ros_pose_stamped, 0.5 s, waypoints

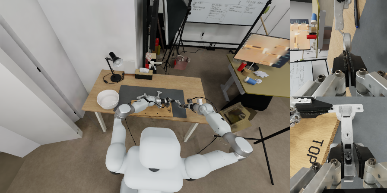R 625 -291 100, 53 47 -71, 36 -88 -31, 16. L 686 -228 96, 36 -88 -31, -25 24 -94, 2. Camera -124 51 1162, 62 3 -79, 7 -100 2
right_pose: {position: {x: 0.6252, y: -0.2911, z: 0.1002}, orientation: {x: -0.917, y: -0.125, z: -0.316, w: 0.211}}
right_gripper: {position: 0.0159}
left_pose: {position: {x: 0.6856, y: -0.2284, z: 0.0961}, orientation: {x: -0.211, y: 0.782, z: -0.581, w: 0.073}}
left_gripper: {position: 0.0018}

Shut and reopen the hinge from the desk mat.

right_pose: {position: {x: 0.6256, y: -0.2908, z: 0.1009}, orientation: {x: -0.916, y: -0.125, z: -0.316, w: 0.210}}
right_gripper: {position: 0.0000}
left_pose: {position: {x: 0.6867, y: -0.2304, z: 0.1028}, orientation: {x: -0.094, y: 0.806, z: -0.562, w: 0.161}}
left_gripper: {position: 0.0000}
